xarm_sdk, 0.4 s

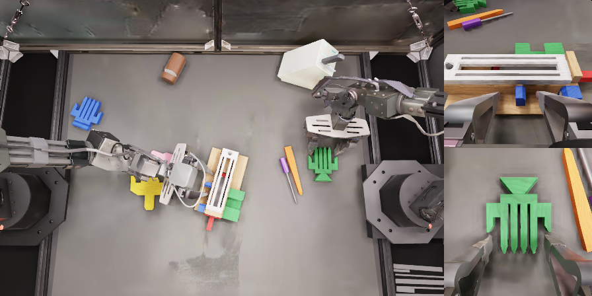R 128 -285 15, -34 2 -94, 4 100 1, 63. L 44 26 25, -22 -79 -57, -96 27 0, 45. Camera -3 0 769, 18 -2 -98, 0 -100 2
right.set_servo_cartesian([128.1, -284.5, 15.3, 179.5, -19.7, 177.7])
right.set_gripper_position(807)
left.set_servo_cartesian([43.5, 25.9, 25.2, -179.6, -55.3, -106.1])
left.set_gripper_position(584)

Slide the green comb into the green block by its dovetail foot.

right.set_servo_cartesian([127.4, -284.4, 14.1, 179.7, -19.9, 177.6])
right.set_gripper_position(808)
left.set_servo_cartesian([40.8, 25.9, 26.1, -179.4, -55.4, -107.0])
left.set_gripper_position(589)
